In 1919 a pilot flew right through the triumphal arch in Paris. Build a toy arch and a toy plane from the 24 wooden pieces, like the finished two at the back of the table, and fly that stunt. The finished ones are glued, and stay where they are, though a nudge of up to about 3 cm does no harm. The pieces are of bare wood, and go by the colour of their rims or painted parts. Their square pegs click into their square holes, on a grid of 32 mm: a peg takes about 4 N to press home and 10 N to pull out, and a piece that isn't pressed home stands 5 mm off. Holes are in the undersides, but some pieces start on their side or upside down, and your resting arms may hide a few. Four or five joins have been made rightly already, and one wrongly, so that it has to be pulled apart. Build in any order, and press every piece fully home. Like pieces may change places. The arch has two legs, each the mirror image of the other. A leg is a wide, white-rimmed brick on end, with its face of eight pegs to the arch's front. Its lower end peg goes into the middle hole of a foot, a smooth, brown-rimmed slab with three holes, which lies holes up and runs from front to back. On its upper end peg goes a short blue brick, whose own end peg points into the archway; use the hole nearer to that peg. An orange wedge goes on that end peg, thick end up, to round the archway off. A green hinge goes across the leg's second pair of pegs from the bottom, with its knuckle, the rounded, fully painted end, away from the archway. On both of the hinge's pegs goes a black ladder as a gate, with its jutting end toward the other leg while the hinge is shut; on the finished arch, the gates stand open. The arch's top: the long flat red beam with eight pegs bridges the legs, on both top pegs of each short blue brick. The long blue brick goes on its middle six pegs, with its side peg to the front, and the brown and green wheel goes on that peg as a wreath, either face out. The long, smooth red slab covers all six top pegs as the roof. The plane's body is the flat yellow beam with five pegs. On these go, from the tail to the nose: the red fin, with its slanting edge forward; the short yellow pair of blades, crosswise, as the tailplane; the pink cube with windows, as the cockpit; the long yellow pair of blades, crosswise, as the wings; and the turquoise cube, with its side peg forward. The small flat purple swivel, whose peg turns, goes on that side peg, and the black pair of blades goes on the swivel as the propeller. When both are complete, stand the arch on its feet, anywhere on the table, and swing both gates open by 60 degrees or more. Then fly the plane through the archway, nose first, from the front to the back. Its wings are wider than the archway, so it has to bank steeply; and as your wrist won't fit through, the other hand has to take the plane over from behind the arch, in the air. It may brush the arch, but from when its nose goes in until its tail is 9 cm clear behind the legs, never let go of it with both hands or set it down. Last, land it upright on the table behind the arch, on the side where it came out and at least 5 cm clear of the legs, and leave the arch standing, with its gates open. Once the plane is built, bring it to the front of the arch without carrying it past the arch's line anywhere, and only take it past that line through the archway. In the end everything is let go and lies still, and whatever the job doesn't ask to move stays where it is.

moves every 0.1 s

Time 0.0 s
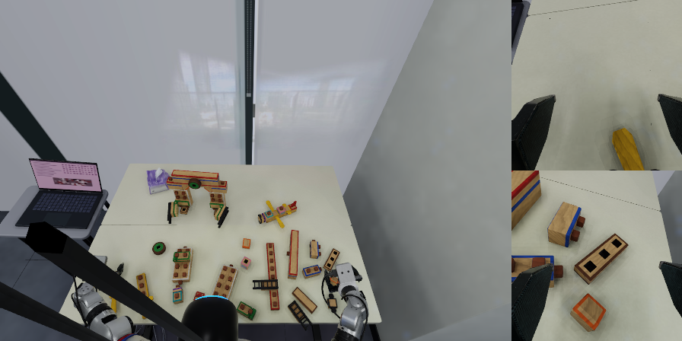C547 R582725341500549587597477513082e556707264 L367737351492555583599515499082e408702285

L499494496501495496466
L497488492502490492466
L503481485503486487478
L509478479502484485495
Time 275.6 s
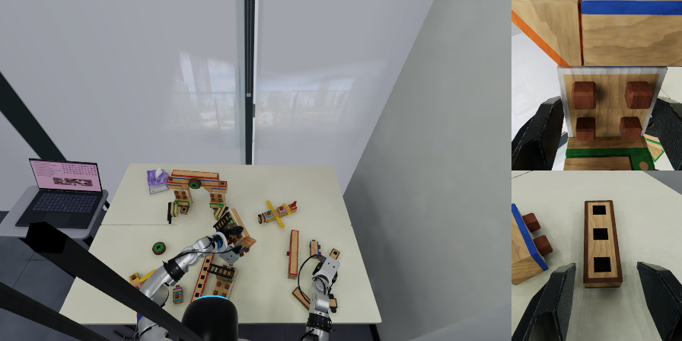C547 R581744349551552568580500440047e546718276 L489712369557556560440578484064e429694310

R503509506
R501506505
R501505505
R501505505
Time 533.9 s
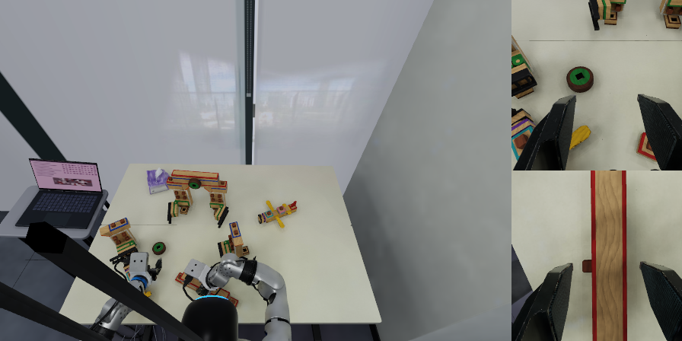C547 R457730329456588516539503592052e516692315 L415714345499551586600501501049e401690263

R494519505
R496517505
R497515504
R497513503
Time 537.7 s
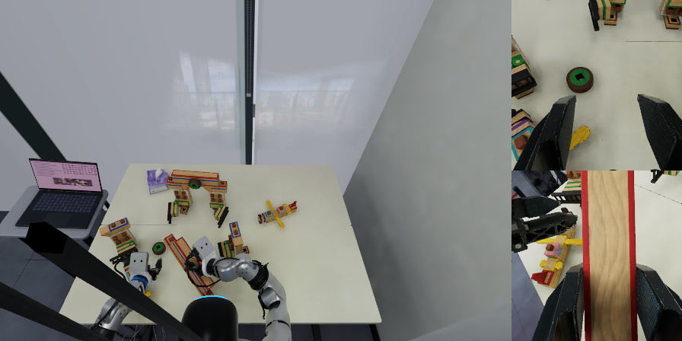C547 R449703340421547539557534575031e518703311 L415714345499551586600500501055e401694263

R508455505503507524490e499516492 L507493503511501498532
R513456507503508524490 L513497501517503496520
R518457508504508523490 L517502498521505495500
R522459508503508523490 L523509490522507494500
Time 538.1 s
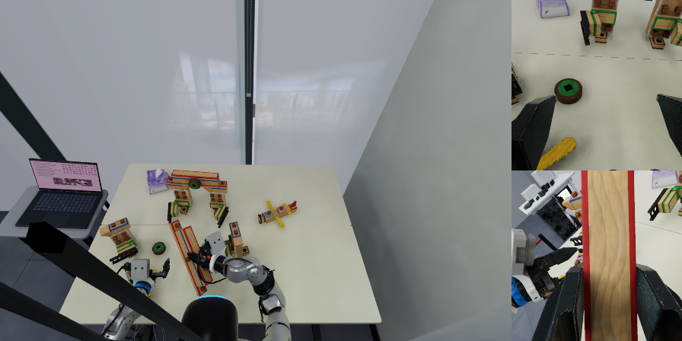C547 R453692342416528546554547570031e519708309 L418715345503537593600494500080e404703259

R524461507503508523490 L528507485523508494500
R528469510502510521490 L535503481521510493500
R530475511501510520490 L539500479520511493500
R523482508501508514490e498511491 L533498484514510495500
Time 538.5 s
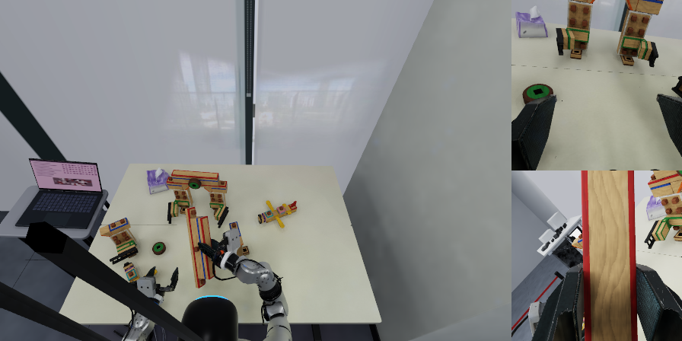C547 R462683346418507556549560564031e522712305 L426718339512514598598486490080e414714248

R523488511503509510490e497510491 L535497484513510494500
R525494514506512507490 L539496482512511493500
R525499516506512504490 L538498481511509492500
R522507513506511504490 L540495483511510492500
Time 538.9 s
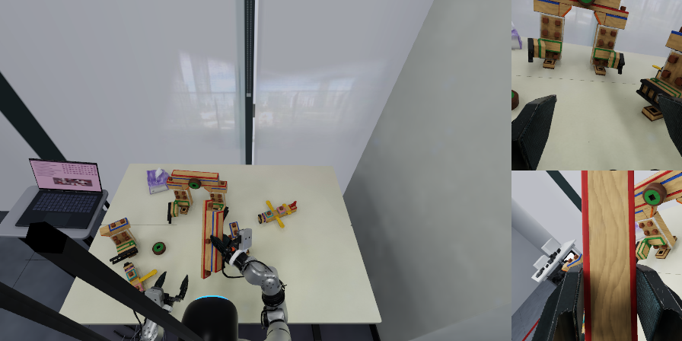C547 R472683352427497569552563558031e522717300 L438718333522497598596480478080e422718242

R520515512506510504490 L544493484512511491500
R519521512506510503490 L542494484511511490500
R509508506506506502490 L544491487510511490500
R500498499505501501490 L546489490510511490500
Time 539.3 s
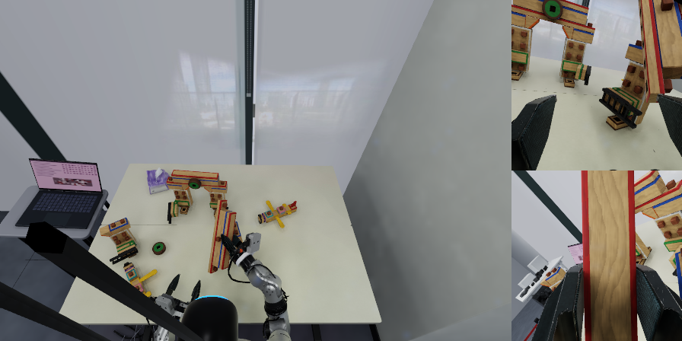C547 R479690357437494577558563553031e523722293 L451715330531482594591475466080e428721241

R495493496504498500490 L546489492509511490500
R495494495503497500490 L534491493506508493500
R495495496502497500490 L527491499504506495500
R495495496502498500490 L524490504503505495500
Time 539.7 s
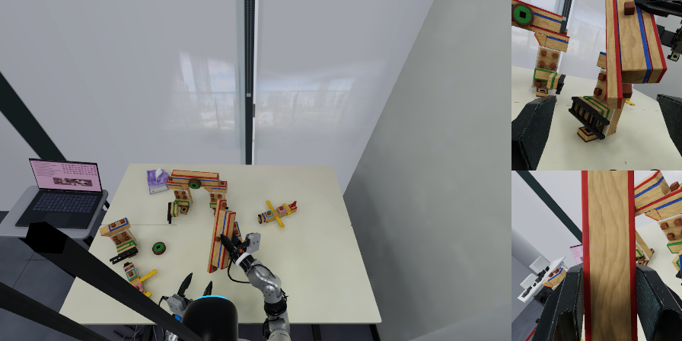C547 R479689356436492576557562554031e523722293 L460713330536473589586473457080e432724243

R496496497 L523490506503505495500
R497496497 L520493504502505496500
R499497499 L517493502501504496500
L515494501501503496500
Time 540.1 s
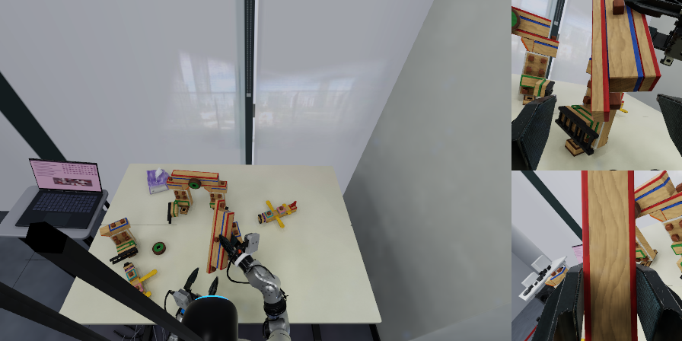C547 R478688355435491575556561556031e523722293 L465711332538471588585473454080e434727248

L515494501501503496500
L514494500501504497500
L514494500501504497500
L514494500501504497500
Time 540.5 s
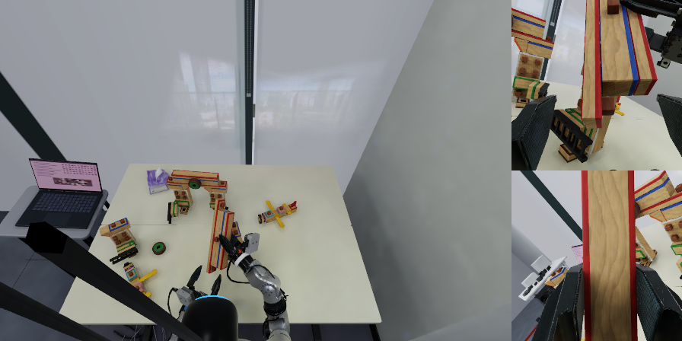C547 R478688356435491576556561555031e523722294 L467710334539469587584472453080e435728250

L511494499501503497500
L509496497500503497500
L507496496500502497500
L507496496501502497500
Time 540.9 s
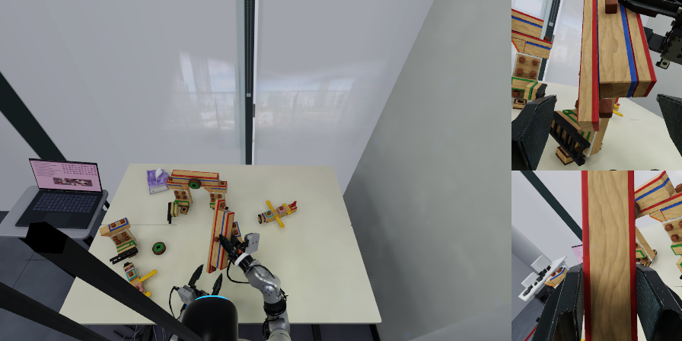C547 R478688356435491576556561555031e523722294 L468710335539469587583472452080e436728251

L507495496501502497500
L507495496501503497500
L506496497
L503497498
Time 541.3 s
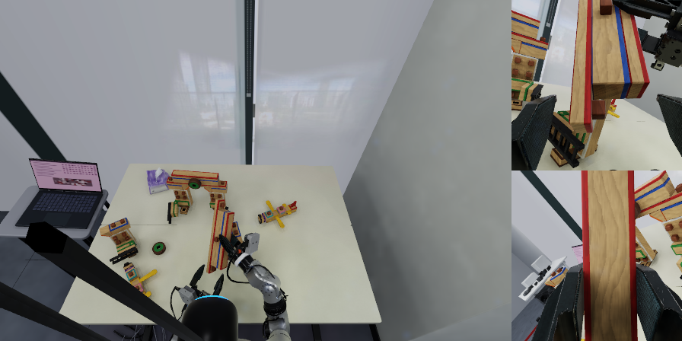C547 R478688355435491576556561555031e523722294 L470709334540468586582471451080e436728251

L502498499
L501498499
hold
hold
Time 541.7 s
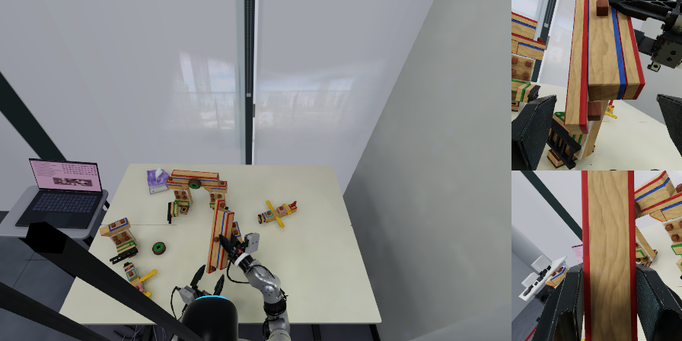C547 R478688355435491576556561555031e523722294 L470708334540467585582471450080e436729251

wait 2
L502496507
L505493512500500499500
L506493514499500498500
L505496512
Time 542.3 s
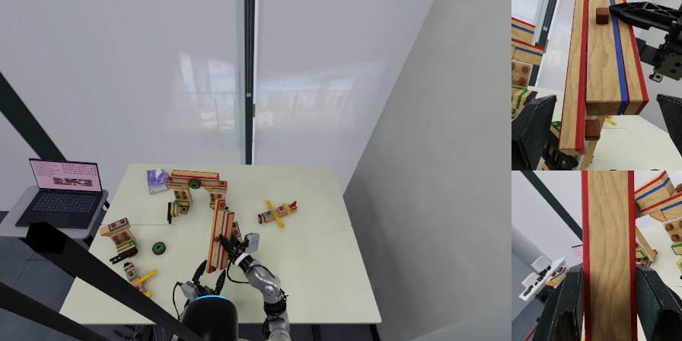C547 R478688355435491576556561555031e523722294 L471705337540466585581470450080e437730255

L505499510
L504500509
L504500509
L504500508
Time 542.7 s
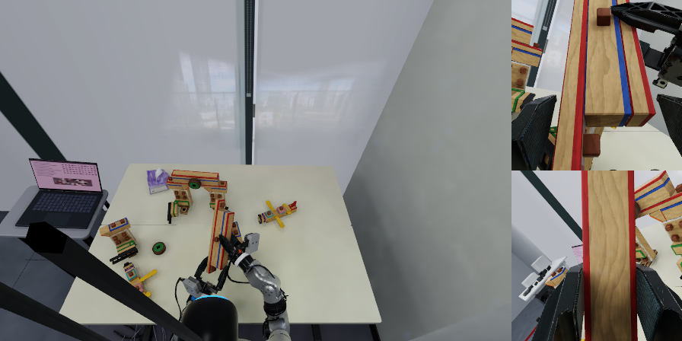C547 R478688355435491576556561555031e523722294 L473704340540466585581469450080e438731258

L504500508
L503500508
L502501506499500501460
L501501503499500501460
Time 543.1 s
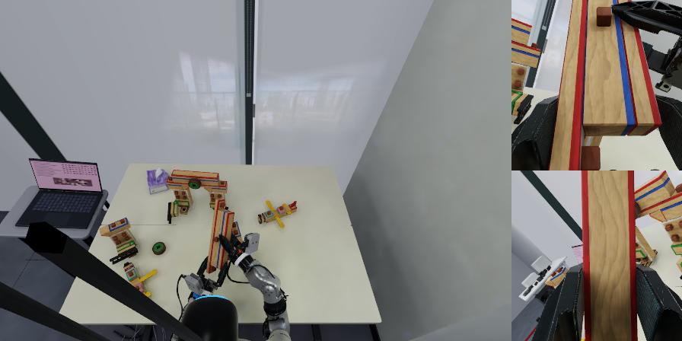C547 R478688355435491576556561555031e523722294 L474704342540466585581469450066e439731260

L500502502499500501460
L501501501500501501460
L501501501500501501460
L501501501500500501460
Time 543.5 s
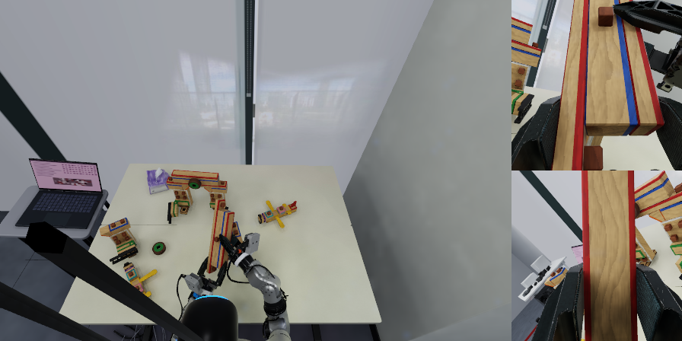C547 R478688356435491576557561555031e523722294 L474704342540467585581469450064e439731260

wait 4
R499500500500499500519
R499500499500499500519
R499500500500499500517
R500502501 L499498499
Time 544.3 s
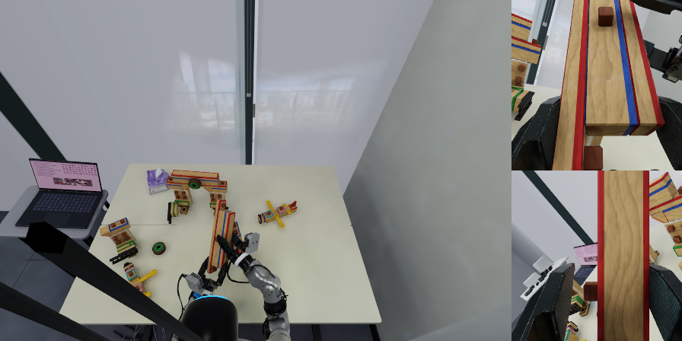C547 R478688355435490575556561556049e523722294 L474705342540468586581469451064e439731261

R501502501 L499497499
R501503501 L499497499
R501502501 L499497499
R500502500 L499497499
R501502500 L499497499
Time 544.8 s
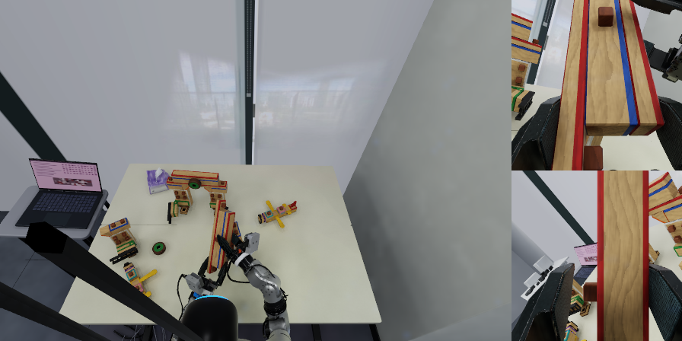C547 R478688355435490575555561556049e523722294 L474705342540468586581469451064e439731261

R500502500 L500498500
R500502500
hold
hold
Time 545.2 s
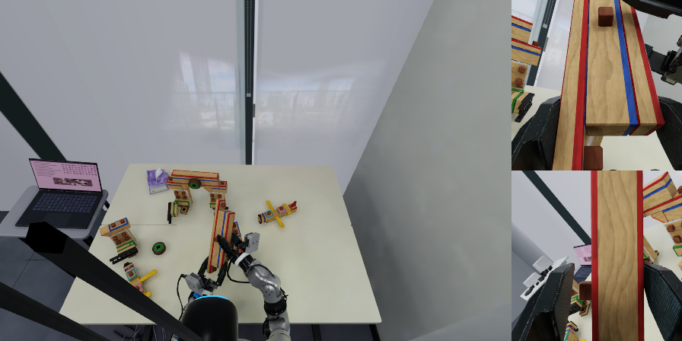C547 R478688355435491575556561556049e523722294 L474705342540467586581469451064e439731261

hold
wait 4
R504500497
R507500493
R511501487
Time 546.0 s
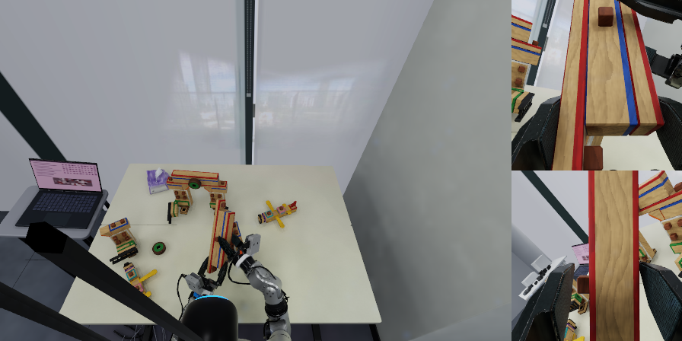C547 R479689354435492576556561555049e524722292 L474705342540467586581469451064e439731261

R512500485
R509498488
R508497490
R507499490
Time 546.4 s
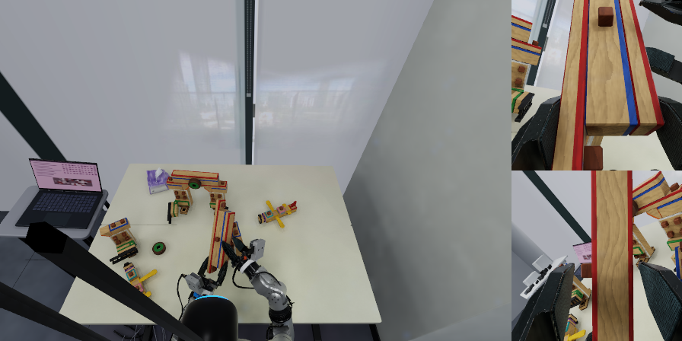C547 R482689350435491575556561556049e526723289 L474705342540467586581469450064e439731261

R508500490
R507499492
R506499493
R506500493
